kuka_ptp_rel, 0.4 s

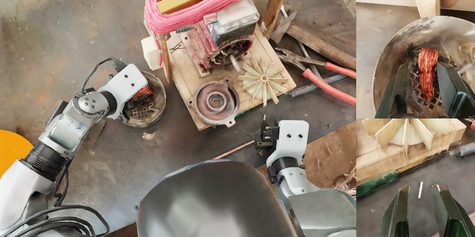R joints 35 -49 25 -58 44 4 -56, 150 -199 49, 78 -24 -58, -33 -94 -6, 20. L joints -72 60 -66 -5 -53 36 -25, 314 47 33, 26 -60 -76, -94 -32 -8, 28. Camera 114 22 670, 18 -6 -98, -31 -95 0

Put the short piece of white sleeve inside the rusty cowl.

R: PTP_REL {A1 -0.30, A2 0.55, A3 0.38, A4 1.10, A5 -0.44, A6 -0.36, A7 0.64}
R: GRIP(20.3)
L: PTP_REL {A1 -0.17, A2 -0.12, A3 -0.03, A4 0.26, A5 0.04, A6 0.00, A7 -0.16}
L: GRIP(28.3)
